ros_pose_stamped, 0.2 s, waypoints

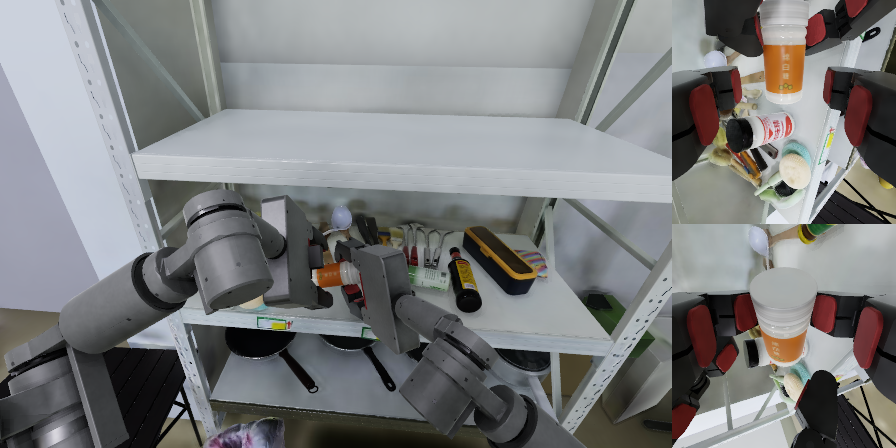R 769 -26 116, 85 31 -44, -39 -19 -90, 37. L 732 32 141, 66 -22 -72, -74 -6 -67, 106. Base. Camera 130 0 623, 87 0 -50, 0 -100 1
right_pose: {position: {x: 0.7693, y: -0.0256, z: 0.1165}, orientation: {x: -0.705, y: 0.471, z: -0.315, w: 0.427}}
right_gripper: {position: 0.0366}
left_pose: {position: {x: 0.7323, y: 0.0316, z: 0.1409}, orientation: {x: -0.646, y: 0.664, z: -0.334, w: 0.174}}
left_gripper: {position: 0.1060}
base: {forward: 0.0000, left: 0.0000, turn_left: 0.000}

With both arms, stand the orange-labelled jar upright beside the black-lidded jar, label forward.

right_pose: {position: {x: 0.7649, y: -0.0175, z: 0.1155}, orientation: {x: -0.705, y: 0.471, z: -0.311, w: 0.430}}
right_gripper: {position: 0.0268}
left_pose: {position: {x: 0.7403, y: 0.0289, z: 0.1318}, orientation: {x: -0.646, y: 0.664, z: -0.334, w: 0.174}}
